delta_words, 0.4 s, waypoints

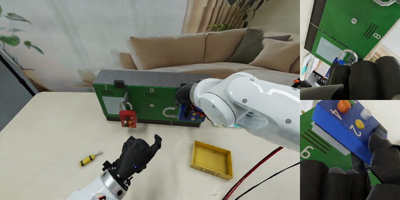R 135 377 334, -15 99 0, -10 -2 -99, 21, tips -4 -137 189, -4 -166 188, -20 -127 109, -5 -129 101, 11 -124 92. L -33 443 225, 21 72 67, 42 -68 60, 94, tips -63 75 188, -55 183 194, -34 122 110, -15 126 105, -3 128 97. Camera 613, -1 70 71, 100 1 0

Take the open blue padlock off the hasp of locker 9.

R near 16 tipaway 0 close 21t500500500i500500500 L down 1 tipaway 0 open 1t501501500i501499500
